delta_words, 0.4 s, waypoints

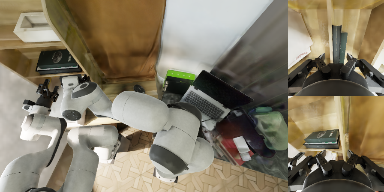R -385 662 398, -32 47 82, 95 19 26, 78. L -561 723 381, 9 2 100, -1 -100 2, 79. Camera 1055, 1 92 39, 100 -1 0

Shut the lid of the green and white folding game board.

L right 11 up 1 away 1 cw 1 close 1
